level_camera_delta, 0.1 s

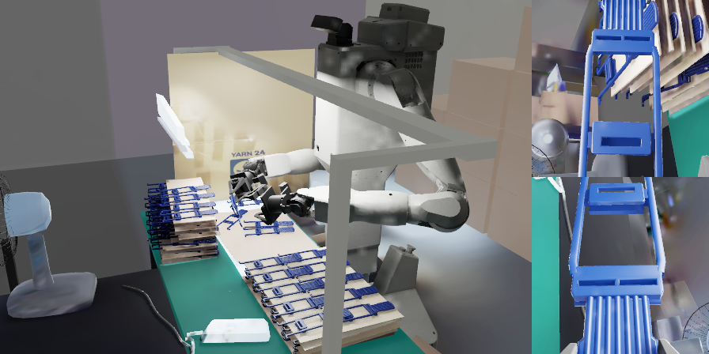R -116 720 1759, -31 18 -93, -41 -91 -4, 38. L -46 693 1615, -76 29 58, 40 91 6, 79. Camera 960, 0 34 94, 100 0 0

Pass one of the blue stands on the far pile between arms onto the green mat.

R500500500500500500475 L489505514500500500501
